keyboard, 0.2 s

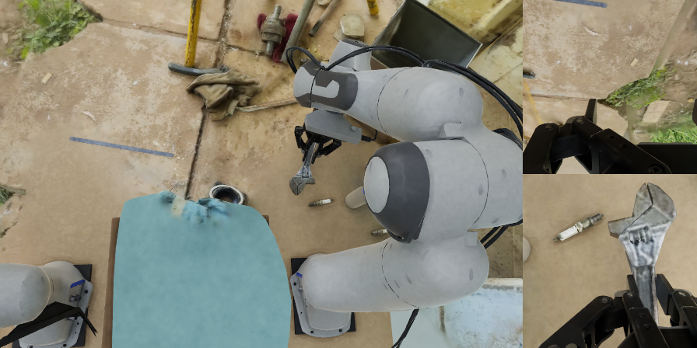R 239 940 319, -13 85 -51, -97 1 25, 24. L -500 641 305, -2 88 48, -100 -1 -2, 87. Camera 1029, 10 96 27, 99 -11 0

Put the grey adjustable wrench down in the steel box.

R> d1 r40 w4 i1 e1 x24
